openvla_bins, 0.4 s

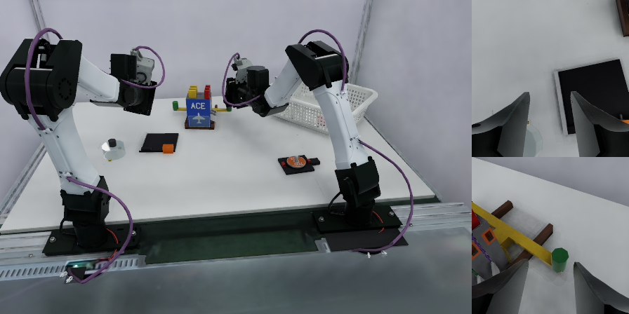R -17 -212 1222, -49 -38 79, 87 -27 41, 47. L -293 -156 1059, 0 -18 98, 97 23 4, 45. Camera 607, 0 -83 -56

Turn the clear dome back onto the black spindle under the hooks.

128 128 128 128 128 128 134 97 149 123 98 133 119 128
